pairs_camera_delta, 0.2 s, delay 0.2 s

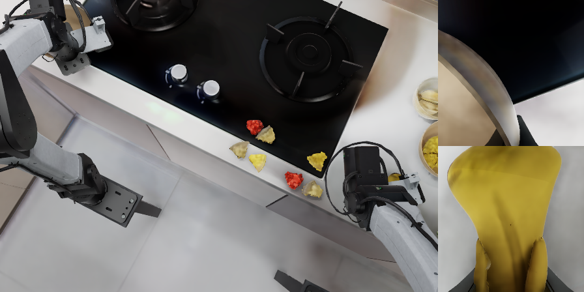R 345 120 786, 48 11 87, 24 94 -25, 35. L -353 -220 856, -16 -6 99, 44 89 13, 6. Camera 813, 0 -24 -97

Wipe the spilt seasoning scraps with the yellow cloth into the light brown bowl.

R: position x=+0 y=+0 z=+0 grip=-10 | L: position x=+0 y=+3 z=+0 rotation rx=-0.7 ry=+0.2 rz=+0.0 grip=-4
